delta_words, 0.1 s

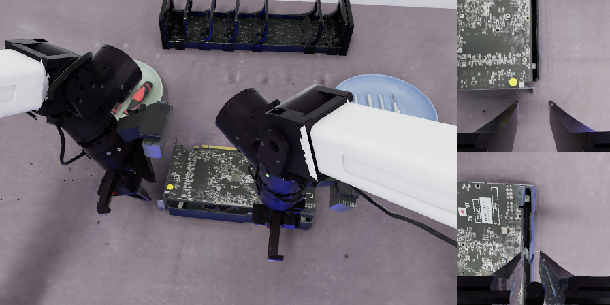R 64 544 300, 2 98 21, -13 21 -97, 15. L -124 552 341, 33 94 -4, -13 0 -99, 30. Camera 621, 0 81 59, 100 0 0

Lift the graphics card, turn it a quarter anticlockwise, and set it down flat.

R down 9 tipaway 0 close 1 L right 1 down 9 tipaway 0 open 1
